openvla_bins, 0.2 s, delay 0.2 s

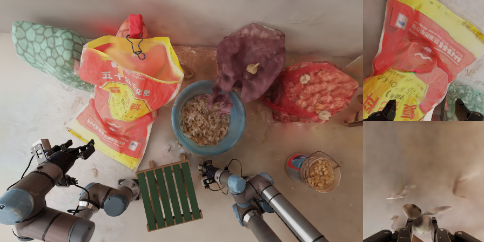R 130 307 1000, -48 1 88, -9 99 -5, 29. L -423 86 647, -1 -44 90, -100 0 -1, 87. Camera 1095, 1 -5 -100

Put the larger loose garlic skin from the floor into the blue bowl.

128 128 128 128 128 128 1 128 128 128 128 128 128 254
